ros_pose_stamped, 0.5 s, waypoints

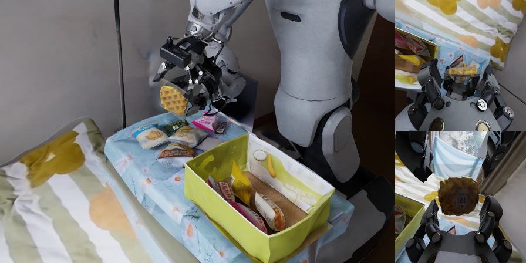R 440 -88 256, 97 21 11, 16 -92 35, 100. L 457 -64 307, 53 -1 -85, 38 -89 25, 96. Camera 847 598 711, -48 -67 -57, -81 58 0
right_pose: {position: {x: 0.4395, y: -0.0879, z: 0.2558}, orientation: {x: 0.641, y: 0.189, z: 0.742, w: 0.052}}
right_gripper: {position: 0.1000}
left_pose: {position: {x: 0.4565, y: -0.0636, z: 0.3072}, orientation: {x: 0.935, y: 0.224, z: 0.268, w: 0.070}}
left_gripper: {position: 0.0957}

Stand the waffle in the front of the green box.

right_pose: {position: {x: 0.4087, y: -0.0966, z: 0.2508}, orientation: {x: 0.641, y: 0.188, z: 0.742, w: 0.052}}
right_gripper: {position: 0.1035}
left_pose: {position: {x: 0.4630, y: -0.0375, z: 0.3122}, orientation: {x: 0.934, y: 0.223, z: 0.269, w: 0.070}}
left_gripper: {position: 0.0936}
